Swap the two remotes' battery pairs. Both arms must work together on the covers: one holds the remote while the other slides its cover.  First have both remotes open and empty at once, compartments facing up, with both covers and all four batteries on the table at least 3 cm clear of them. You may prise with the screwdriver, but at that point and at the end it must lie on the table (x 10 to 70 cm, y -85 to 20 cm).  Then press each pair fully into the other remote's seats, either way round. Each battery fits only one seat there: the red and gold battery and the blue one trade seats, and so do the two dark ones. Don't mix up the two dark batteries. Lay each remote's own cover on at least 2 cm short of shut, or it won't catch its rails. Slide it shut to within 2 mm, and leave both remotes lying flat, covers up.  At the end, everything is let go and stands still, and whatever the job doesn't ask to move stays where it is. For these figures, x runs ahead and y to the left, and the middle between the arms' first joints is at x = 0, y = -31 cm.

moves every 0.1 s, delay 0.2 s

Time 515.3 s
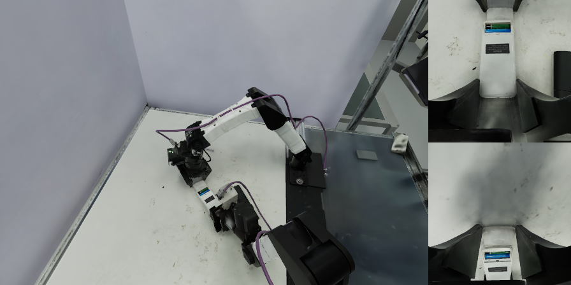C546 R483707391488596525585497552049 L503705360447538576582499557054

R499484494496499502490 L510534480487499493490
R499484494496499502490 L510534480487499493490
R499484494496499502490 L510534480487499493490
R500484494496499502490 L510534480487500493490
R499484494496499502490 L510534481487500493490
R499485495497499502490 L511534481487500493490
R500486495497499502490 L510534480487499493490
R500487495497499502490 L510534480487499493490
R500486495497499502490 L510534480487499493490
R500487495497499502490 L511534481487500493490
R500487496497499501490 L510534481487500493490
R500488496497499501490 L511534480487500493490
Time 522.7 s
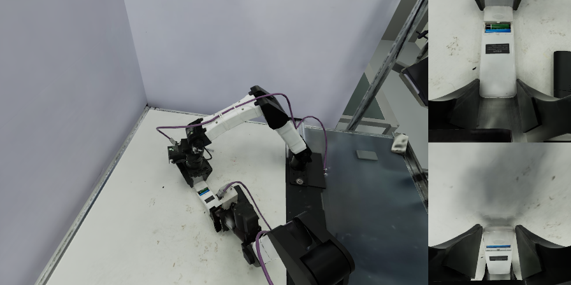C546 R483704389488597521585499553049 L503705360447538576582499557054

R498502501 L511534481487500493490
R498502501 L510534480487499493490
R499502501 L510534480487499493490
R499502501 L510534480487499493490
R499502501 L511534480487500493490
R499501501 L511534480487500493490
R499502501 L511534481487500493490
R499502501 L510534480487499493490
R499502501 L510534480487499493490
R499502500 L510534480487499493490
R499502500 L511534480487500493490
R499502500 L511534481487500493490
L511534481487500493490
L510534480487499493490
L510534480487499493490
L510534480487499493490
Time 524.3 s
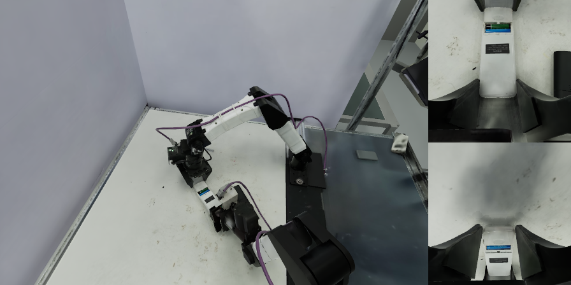C546 R483705389488597522585499553049 L503705360447538576582499557054

L511534481487500493490
L510534480487500493490
R502500497 L511534480487500493490
R504500494 L511534480487500493490
R507500491 L510534480487499493490
R509500490 L510534480487499493490
R511500490499500498490 L510534480487499493490
R513501492 L511534481487500493490
R517501490497500496490 L511534480487500493490
R521501486495499494490 L510534480487500493490
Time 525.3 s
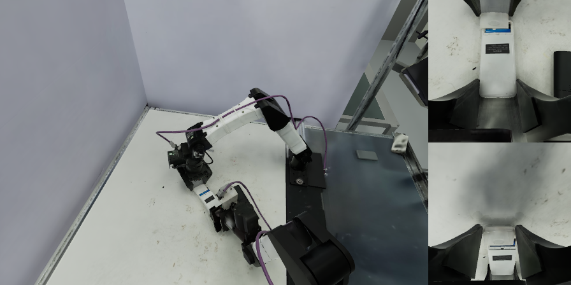C546 R483705386487597522585499553049 L503705360447538576582499557054

R525501481493498492490 L510534480487499493490
R528501477492497491490 L510534480487499493490
R530501474490497490490 L510534480487499493490
R533501470488497489490 L511534481487500493490
R535501467487496488490 L511534481487500493490
